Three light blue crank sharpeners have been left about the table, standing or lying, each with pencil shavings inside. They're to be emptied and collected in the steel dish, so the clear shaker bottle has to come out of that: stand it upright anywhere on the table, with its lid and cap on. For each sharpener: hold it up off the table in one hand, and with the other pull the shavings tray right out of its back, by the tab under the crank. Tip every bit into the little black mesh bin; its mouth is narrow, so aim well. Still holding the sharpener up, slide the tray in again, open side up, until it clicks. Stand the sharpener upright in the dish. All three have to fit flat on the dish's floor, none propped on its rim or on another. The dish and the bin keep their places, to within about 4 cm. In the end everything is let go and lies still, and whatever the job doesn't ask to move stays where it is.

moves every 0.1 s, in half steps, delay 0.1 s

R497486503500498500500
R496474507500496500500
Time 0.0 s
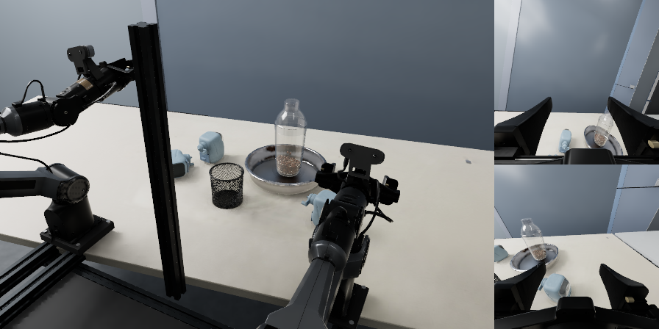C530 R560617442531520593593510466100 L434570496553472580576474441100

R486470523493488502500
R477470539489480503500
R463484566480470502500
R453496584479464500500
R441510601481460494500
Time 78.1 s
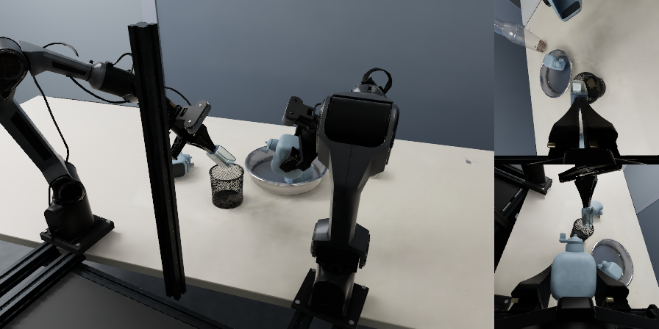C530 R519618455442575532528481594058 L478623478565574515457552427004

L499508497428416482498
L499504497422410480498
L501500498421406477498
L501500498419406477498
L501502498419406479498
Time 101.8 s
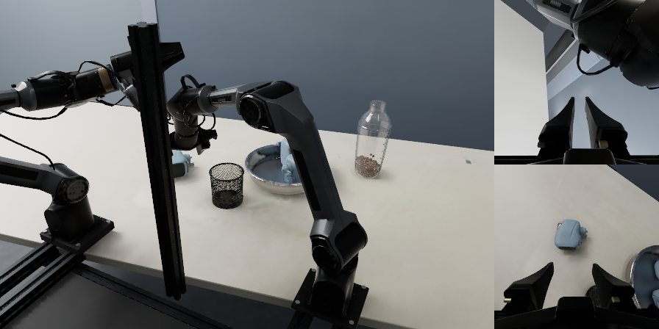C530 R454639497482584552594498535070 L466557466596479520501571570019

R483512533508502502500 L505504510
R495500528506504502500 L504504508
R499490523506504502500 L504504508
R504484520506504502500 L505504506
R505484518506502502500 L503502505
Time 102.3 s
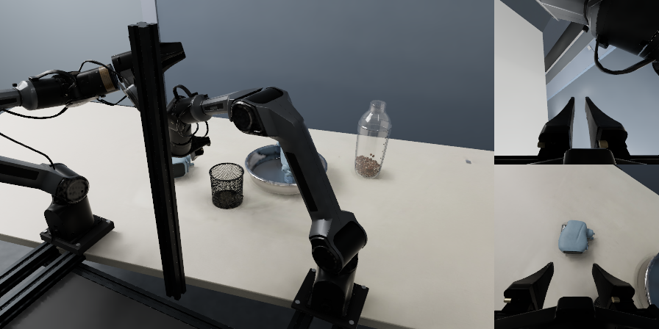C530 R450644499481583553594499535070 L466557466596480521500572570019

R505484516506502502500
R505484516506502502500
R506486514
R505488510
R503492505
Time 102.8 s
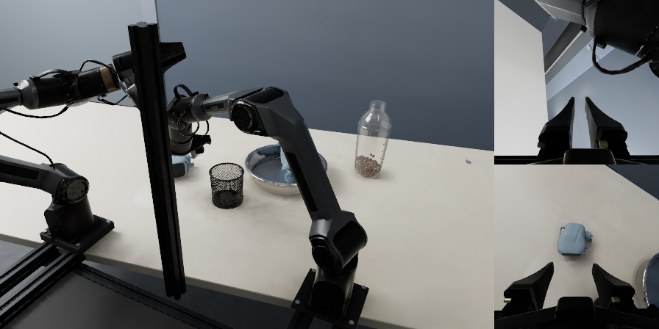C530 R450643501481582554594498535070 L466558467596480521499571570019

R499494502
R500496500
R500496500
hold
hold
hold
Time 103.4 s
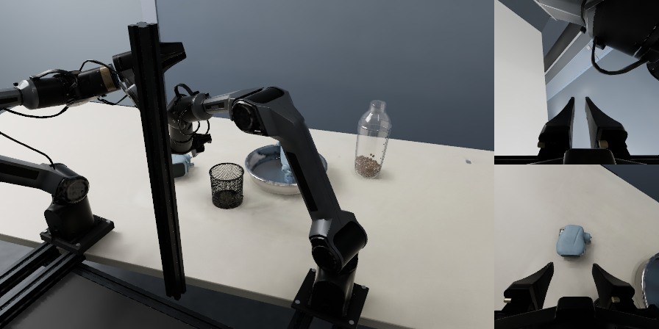C530 R451642501481581555594499535070 L466558467596480521499571570019

hold
hold
hold
R490512512500500500529
R480524525498500499529
R476544536498500499516
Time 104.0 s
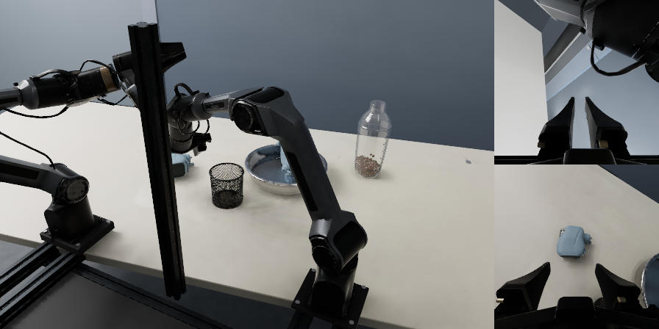C530 R450641502480581555594499534090 L466558467596480521499571570019

R479566540
R487574536
R485572533
R485556527
R486546523
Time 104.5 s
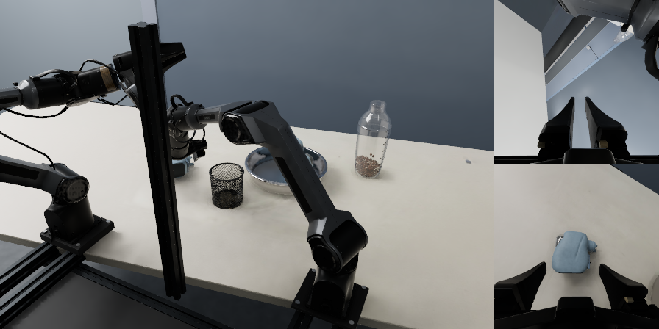C530 R446651510481581555594499534098 L466558467596480521499571570019

R489534515
R491528510
R495520503
R496516499
R497514497
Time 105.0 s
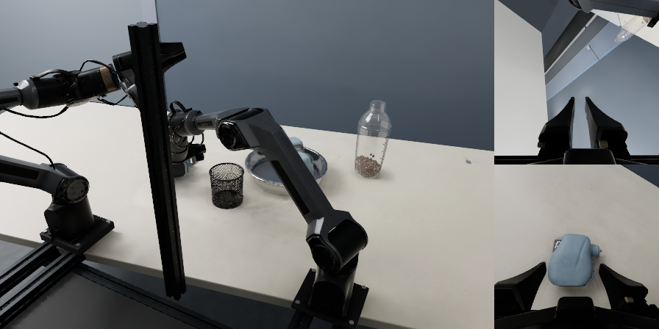C530 R445656514481581555594499534098 L466558467596480521499571570019

R497512497
R497514497
R499512497
R499506497
hold
hold
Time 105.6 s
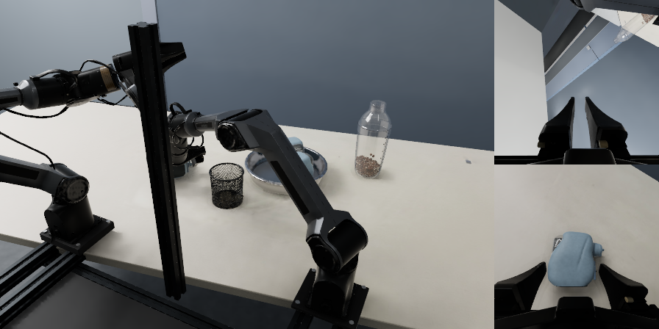C530 R445658513481582554594499534098 L466558467596480521499571570019

hold
R500500500501500498460 L500500500500500500540
R500500500501500498460 L500500500500500500540
R500500500500500500460 L500500500500500500540
R501502498500500500460 L500500500500500500528
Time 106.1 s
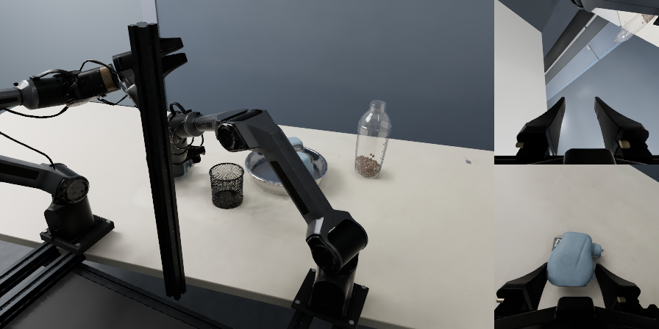C530 R444657513481582554594499534082 L466558467596480521499571570059

R503502499501500498460 L500500500500500500515
R501502498501500498460
R501502498
hold
hold
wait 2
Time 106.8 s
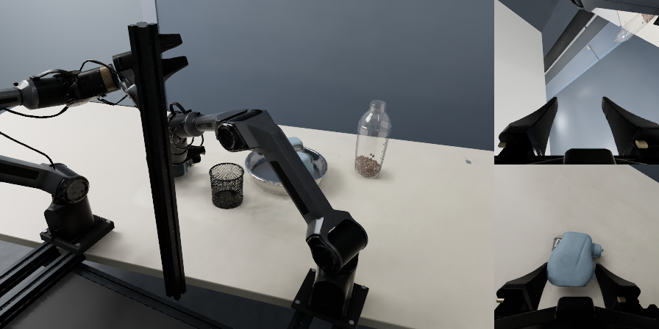C530 R444657513481582555594499534082 L466558467596480521499571570080

hold
hold
R503488499 L498494506491500495500
R503476499497500501490 L496486513480500490500
R503456499 L490478531456498480500
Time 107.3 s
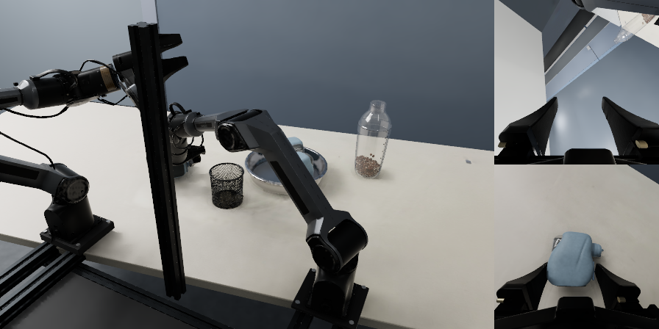C530 R445657513481582555594498535082 L466557467596480521500572569080

R502436501 L486470546438496472500
R518438516503498503490 L478472569411492462500
R533442534506496506490 L474478582395492454500
R567456553513492506490 L471496592380494450500
R593474565518490503490 L471512593374494446500
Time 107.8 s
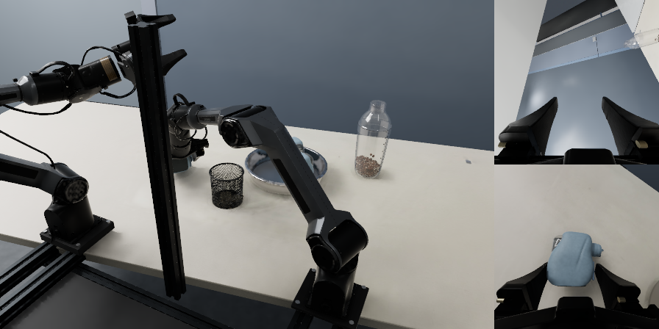C530 R448653513483583553593496536082 L463552476590473534515593534080

R617478568525482501490 L474530588373494443500
R631470569532474498490 L476546583373494443500
R636450555542464494490 L479562573371492443500
R635432543549456492490 L482572564371490443500
R617414514554448490490 L488584551374488441500
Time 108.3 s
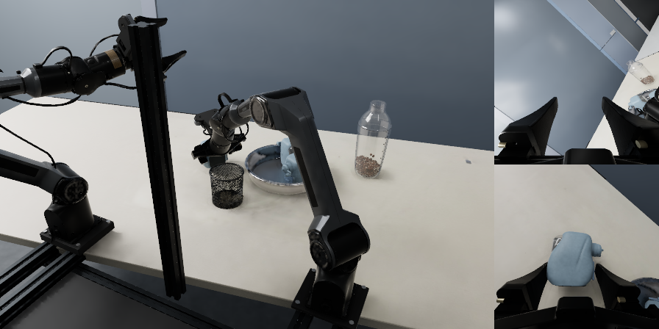C530 R476653524478577560587487548082 L457558496577483562554569452080

R600404494557442486490 L492592539374486441500
R575390463562434482490 L497598524376484440500
R558382443568428477490 L500600515376480442500
R533372416574420471490 L504598501378476443500
R516368396580416466490 L506598494378472443500
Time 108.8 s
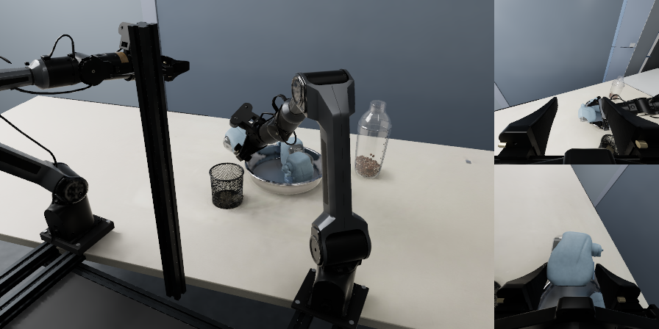C530 R497639518458559569557457570082 L456577503568513572573487433080

R496378387578418466490 L510594482379468445500
R485392386576422465490 L512590474378466447500
R480418404564436470490 L516580463380464448500
R480436416555446473490 L520574456380462450500
R486460445537464482490 L526564451379458451500
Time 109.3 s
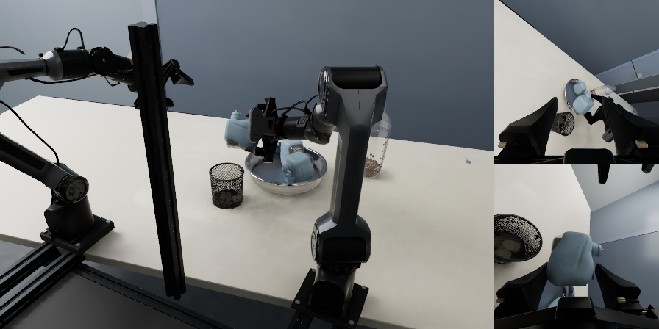C530 R497621496434542562503419558082 L458596500562548562565425492080

R491476463526476489490 L526554450381456452500
R495484484516488497490 L530540451380454454500
R497482495510494503490 L532530451380454456500
R498478499506498506490 L533516454379454458500
R499476502504500508490 L534506458379454458500
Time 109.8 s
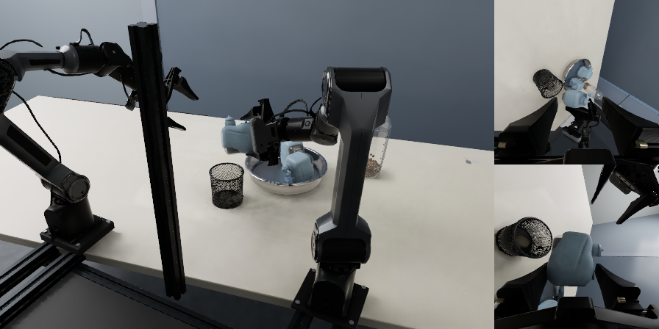C530 R496620490429541557487413547082 L463606491565568534529437572080

R499478502505500506490 L535496467380454460500
R499478504504500508490 L535486475380454460500
R499480504505502506490 L533480489386456464500
R499484504 L528476498393460466500
R499488504 L530484503415470471500
